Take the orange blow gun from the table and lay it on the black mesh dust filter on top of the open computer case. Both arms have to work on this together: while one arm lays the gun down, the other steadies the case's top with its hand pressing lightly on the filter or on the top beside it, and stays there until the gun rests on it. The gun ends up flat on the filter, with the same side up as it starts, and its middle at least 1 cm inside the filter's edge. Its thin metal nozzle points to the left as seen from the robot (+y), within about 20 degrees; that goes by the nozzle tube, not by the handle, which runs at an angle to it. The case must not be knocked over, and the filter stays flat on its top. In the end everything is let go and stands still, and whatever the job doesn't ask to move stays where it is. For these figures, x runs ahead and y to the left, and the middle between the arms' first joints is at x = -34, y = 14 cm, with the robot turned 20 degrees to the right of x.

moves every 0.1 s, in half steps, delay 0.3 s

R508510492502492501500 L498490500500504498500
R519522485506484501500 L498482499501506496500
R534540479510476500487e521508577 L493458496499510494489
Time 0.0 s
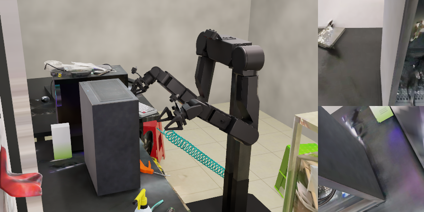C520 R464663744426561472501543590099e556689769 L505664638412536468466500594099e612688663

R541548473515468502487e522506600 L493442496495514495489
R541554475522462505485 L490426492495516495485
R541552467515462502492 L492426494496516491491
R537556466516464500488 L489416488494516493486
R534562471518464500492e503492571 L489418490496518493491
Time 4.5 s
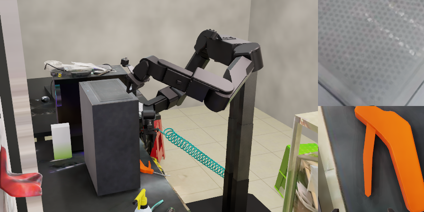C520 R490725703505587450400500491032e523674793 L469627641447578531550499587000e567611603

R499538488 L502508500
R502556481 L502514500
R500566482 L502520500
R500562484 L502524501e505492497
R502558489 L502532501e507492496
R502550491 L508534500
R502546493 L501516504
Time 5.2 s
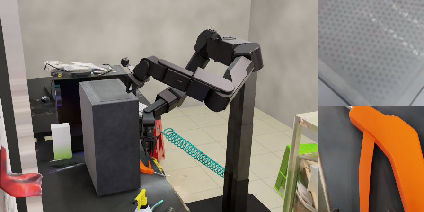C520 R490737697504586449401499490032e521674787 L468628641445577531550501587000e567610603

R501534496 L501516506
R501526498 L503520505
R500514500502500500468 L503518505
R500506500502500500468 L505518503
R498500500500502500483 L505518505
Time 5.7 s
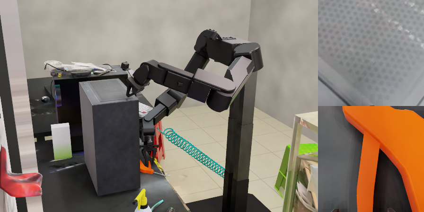C520 R490746695505586450401500490032e520673781 L469631640445578531550500587000e568610602

R500500500500500500490 L505518505
R500500500500500500490 L503518505
R500500500500500500490 L504518507
R500486500 L503514505
R500472500 L503508505
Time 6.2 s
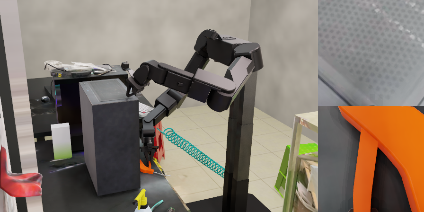C520 R490747695505587450401500490011e520673780 L469631640445578531549500587000e568610602

R498444499 L503510503
R495428497494502499490 L501510504
R492438500492502502490 L502508501
R500452502494502499490 L502508501e501492498
R505458503 L502508501e501490498
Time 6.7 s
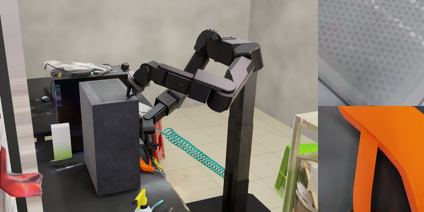C520 R490739694505588453401500489011e520673781 L469632640445578531550500587000e568610602

R500460502494502501490 L502508501
R497462503494502501490 L502508501
R499470504 L502508501
R497476505 L502508501
R499478504 L502506501
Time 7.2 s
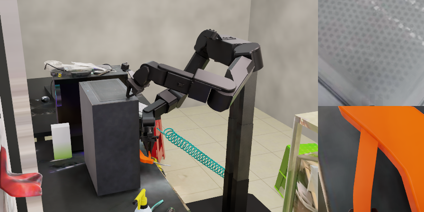C520 R490730694505587452401499489011e521674784 L468632640445577531550500587000e568609602

R499478506 L502508501
R499478506 L502508501
R499480506 L504508501
R501486506 L502508501
R501492506 L502508501
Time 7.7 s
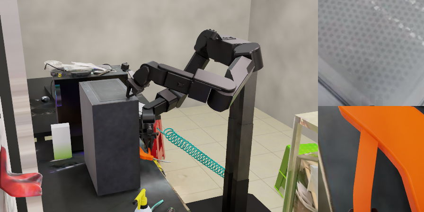C520 R490726694504587452401499489011e521674785 L468632640445577531550500587000e568609602

R499494506 L502508501
R499494506 L502506501
R499494506 L502506501
R499494506 L502508501
R498498507 L502508501
L502508501
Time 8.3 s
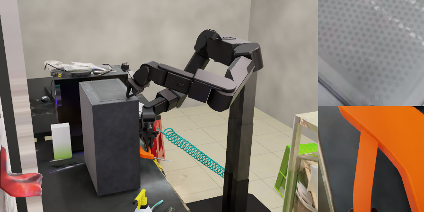C520 R490724694505587451401499489011e521674785 L468632640445577531550500587000e568609602

L502506501
L505508503
L503506503
L502508501
R498480500500502500490 L502508501
R499460502500506500490 L502508501
R495424503499508502490 L502508501
R495400503497510503490 L502506501
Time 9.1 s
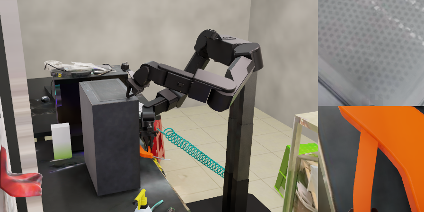C520 R491723695505587451400501490011e522674787 L468632640445577531549500587000e568609602

R490384500495510505490 L502506501
R494378499495510503490 L502506501
R492378502497512505490 L503506503
R492376500496512507490e461470510 L503506503
R491368496494510508490e445458509 L503508503
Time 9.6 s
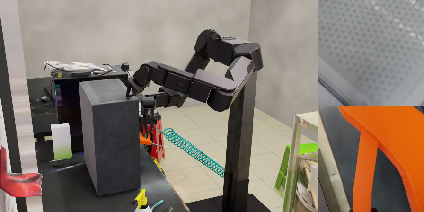C520 R490702697502587452400503501011e522674789 L468632640445577531549500587000e568609602

R486366503501506512490 L502506501
R493372498498508507490 L502506501
R496374499500506508490e394382530 L502508501
R492378508503508512490e397364532 L502508501
R492380508503508512490 L502508501
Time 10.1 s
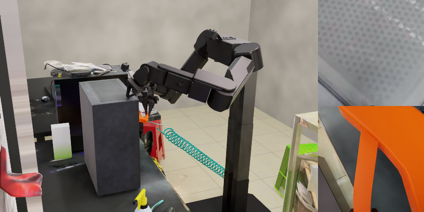C520 R489672699497586450401505515011e511663792 L468632640445577531549500587000e568609602

R497382505502506510490 L502506501
R497382503502508508490e436358507 L502506501
R483380504502510510490e446352507 L503506503
R471382501502512510490 L502508501
R447400484501510506490 L502506501
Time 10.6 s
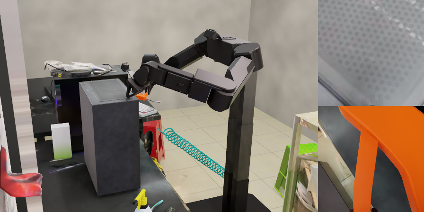C520 R488643701492587451403505524011e492634796 L468632640445577531549500587000e568609602

R425418473501510504490e480406476 L502506501
R409456465500512502490e485428473 L503506503
R416482461503508503490 L502508501
R421502464504506499490 L502508501
R448502474 L502508501
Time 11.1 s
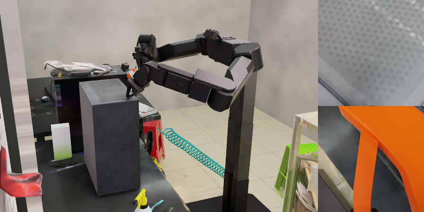C520 R477621698484586451405500530011e484610794 L468632640445577531549500587000e568609602

R444498475502506500490e495448481 L503506503
R438502466e495440472 L502506501
R414502470505508505490 L502508501
R441504477502508500490 L502508501
R458516471502506500490 L503506503
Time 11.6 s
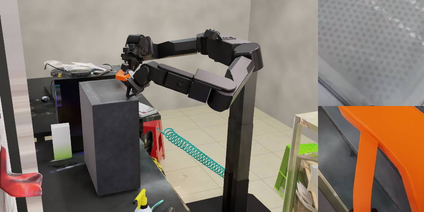C520 R464623690486587452405500530011e483603788 L468632640445577531549500587000e568609602

R465518465e498470466 L503506503
R466524463e498468459 L502506501
R466516478505504505490 L502508501
R469506481501504504490 L502508501
R478508487 L502508501
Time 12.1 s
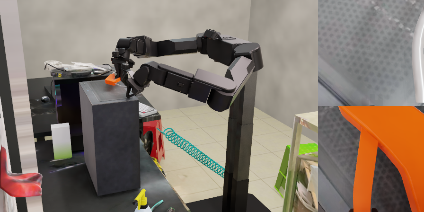C520 R455628683486587453405502531011e482598782 L468632640445577531549500587000e568609602

R483512490 L502508501
R487516491e501486487 L502506501
R490518492e501486487 L503506503
R490514494 L502506501
R488508493 L502508501
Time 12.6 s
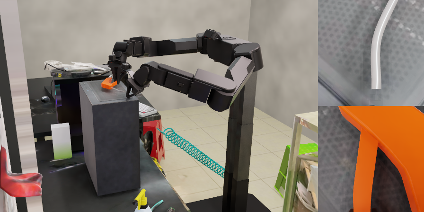C520 R452630679485586451405502532011e482597778 L468632640445577531549500587000e568609602

R490512492 L502506501
R493512496 L503506503
R493512498 L503506503
R493510498 L502506501
R493510498 L502508501
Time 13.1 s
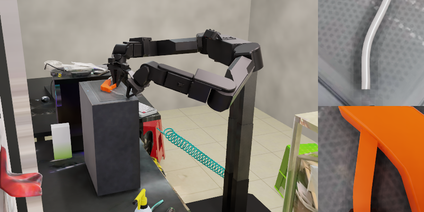C520 R451632678485586451405502532011e482596777 L468632640445577531549500587000e568609602

R493510498 L502508501
R493510498 L502506501
R496508499 L502506501
R496506501 L502506501
R496504501 L503506503
R498504500 L503506503
R499504502 L502506501
